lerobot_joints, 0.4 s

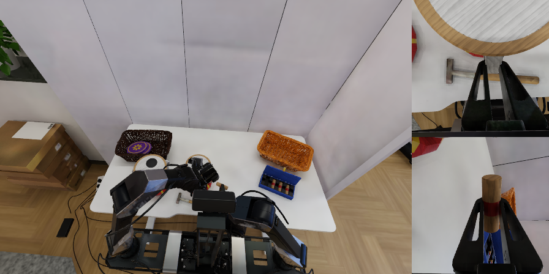R joints 72 128 -28 -64 -69 -41, 257 -59 111, 98 -2 -20, 18 -26 95, 17. L joints -55 112 -75 36 23 -48, 256 65 153, 49 0 -87, -7 -100 -4, 15. Camera -130 13 928, 65 2 -76, 6 -100 2
{"right_j1.pos": 72.1, "right_j2.pos": 127.8, "right_j3.pos": -27.6, "right_j4.pos": -64.3, "right_j5.pos": -68.5, "right_j6.pos": -41.0, "right_grip.pos": 17, "left_j1.pos": -54.9, "left_j2.pos": 112.3, "left_j3.pos": -75.0, "left_j4.pos": 36.2, "left_j5.pos": 23.0, "left_j6.pos": -48.2, "left_grip.pos": 15}

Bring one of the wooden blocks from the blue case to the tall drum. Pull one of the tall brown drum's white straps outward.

{"right_j1.pos": 76.5, "right_j2.pos": 134.7, "right_j3.pos": -32.9, "right_j4.pos": -83.0, "right_j5.pos": -69.4, "right_j6.pos": -68.3, "right_grip.pos": 4, "left_j1.pos": -54.9, "left_j2.pos": 112.3, "left_j3.pos": -75.0, "left_j4.pos": 36.2, "left_j5.pos": 23.0, "left_j6.pos": -48.2, "left_grip.pos": 0}
